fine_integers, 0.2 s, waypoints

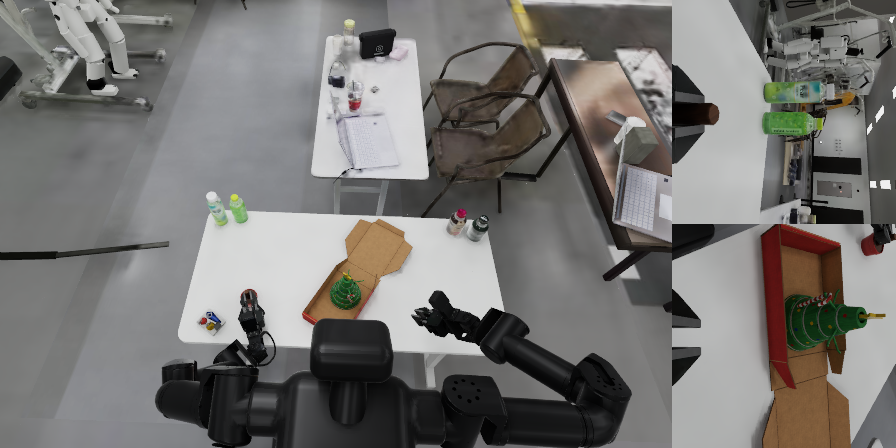R 343 -245 157, 41 58 -71, 82 -58 0, 15. L 424 346 62, 94 32 -11, 32 -95 0, 17. Camera -103 28 1376, 55 1 -84, 3 -100 1
34263,-24469,15683,-23264,-12043,-9601,1528,42445,34637,6217,-21596,-3564,-19348,1650

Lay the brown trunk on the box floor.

34242,-24458,15694,-23263,-12043,-9610,1574,42552,34683,6448,-21589,-3564,-19350,388
